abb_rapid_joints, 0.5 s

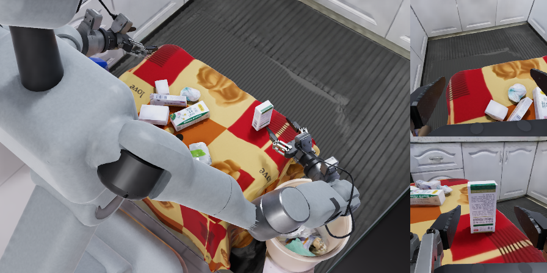R joints -28 53 -25 25 68 40 -85, 515 -231 616, 36 92 -12, 93 -37 0, 72. L joints 87 -45 -22 -137 -53 35 -32, 425 210 769, 81 -13 -57, -15 -99 1, 100. Camera -207 -530 1810, 39 32 -86, 63 -78 0
T_ROB_R: MoveAbsJ [-27.8,53.2,-25.5,25.1,68.2,39.8,-84.5], vmax, fine, tool0;
T_ROB_R: g_MoveTo 71.8;
T_ROB_L: MoveAbsJ [87.0,-44.7,-22.3,-136.7,-52.9,34.5,-32.2], vmax, fine, tool0;
T_ROB_L: g_MoveTo 100.3;

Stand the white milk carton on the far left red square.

T_ROB_R: MoveAbsJ [-28.8,51.7,-22.8,26.6,67.2,38.7,-86.0], vmax, fine, tool0;
T_ROB_R: g_MoveTo 72.0;
T_ROB_L: g_MoveTo 100.4;
